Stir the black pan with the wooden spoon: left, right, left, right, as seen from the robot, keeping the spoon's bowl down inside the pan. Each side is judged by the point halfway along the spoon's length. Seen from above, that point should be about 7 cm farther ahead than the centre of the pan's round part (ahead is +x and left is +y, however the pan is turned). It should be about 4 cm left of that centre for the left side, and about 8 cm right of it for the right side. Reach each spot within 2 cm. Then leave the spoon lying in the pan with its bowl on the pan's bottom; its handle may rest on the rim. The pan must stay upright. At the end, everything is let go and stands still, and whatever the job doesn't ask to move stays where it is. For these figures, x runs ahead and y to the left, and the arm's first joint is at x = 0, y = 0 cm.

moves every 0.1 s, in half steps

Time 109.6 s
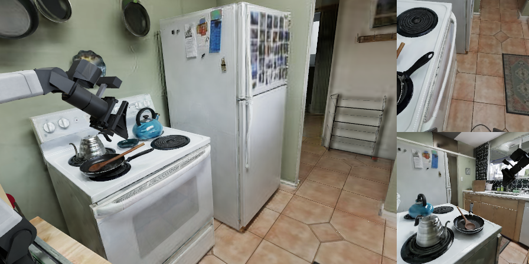C520 R433560415543567561582499443073

R486508518500502500500
R474516538502506498500
R461530553502510498500
R456548556498516502500
R457570552491520504500
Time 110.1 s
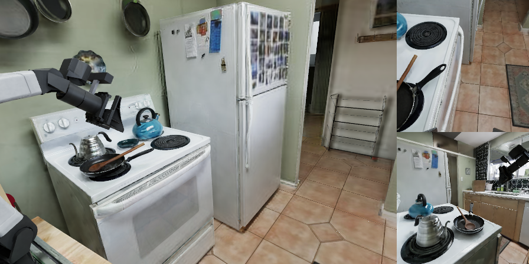C520 R426557426545560566583500444073

R461584553487522505494
R463584552489524504494
R463578552491524502500
R461574549491524502500
R461574551492522500500
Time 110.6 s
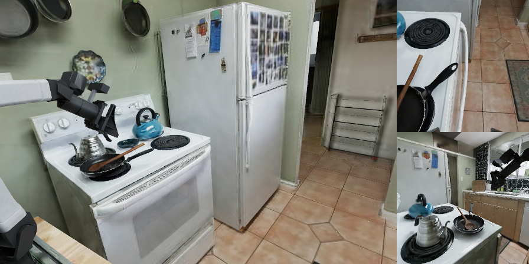C520 R416567439550562561578499437067

R464564556494522499500
R463552562498522498500
R464542566503520496500
R464538566505520497500
R462542566503520496493
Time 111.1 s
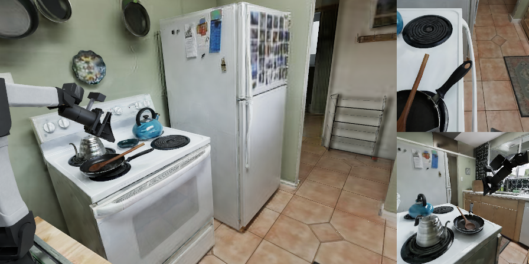C520 R407575452556561556572498431065

R462544566503520496493
R462548566501520496500
R463550564500518498500
R463552564501518496500
R463554562499518496500
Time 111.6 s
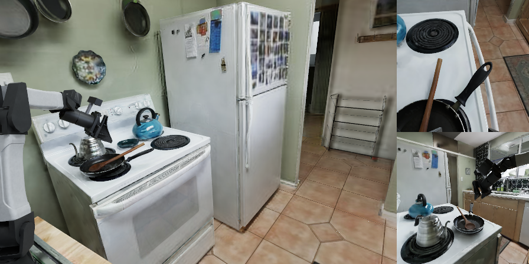C520 R399581467562558553566499425061

R463556562499518496495
R465558564501516496495
R470556559501516496500
R478548540498512498500
R487546534498512498500
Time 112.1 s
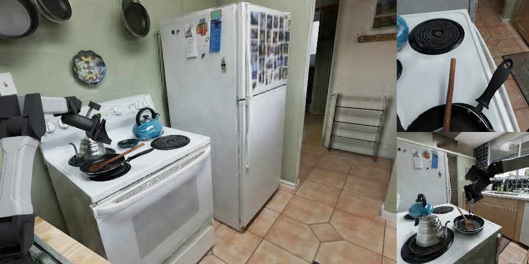C520 R393588480566557549560499420055

R494544531498510498500
R494546529499510496500
R494550521495508497500
R493550515493506496500
R493546515495504497500
